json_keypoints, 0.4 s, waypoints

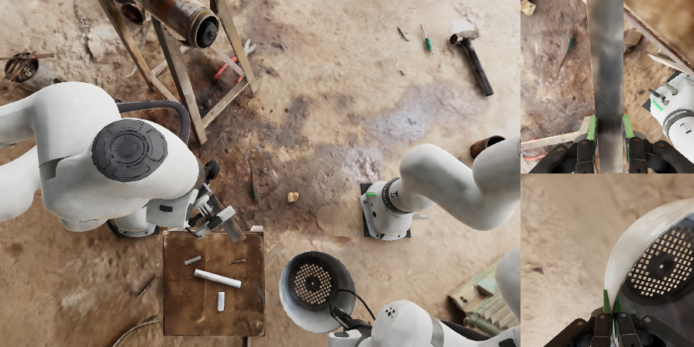R -361 -245 155, 2 -3 -100, 66 75 -1, 6. L -10 152 346, 4 5 -100, -63 78 1, 31. Camera -94 -1 917, 20 1 -98, 1 -100 -1
{"right": {"points": [-363.0, -241.1, 274.5, -369.3, -254.4, 154.7, -352.2, -234.8, 154.5]}, "left": {"points": [-14.8, 146.9, 465.8, -26.7, 172.4, 346.3, 5.7, 132.3, 345.7]}}

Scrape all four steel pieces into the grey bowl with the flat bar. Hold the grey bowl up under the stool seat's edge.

{"right": {"points": [-339.9, -219.9, 292.9, -340.2, -218.8, 172.4, -327.5, -203.3, 174.2]}, "left": {"points": [-69.8, 199.4, 475.8, -68.0, 211.2, 355.9, -60.6, 192.2, 355.9]}}
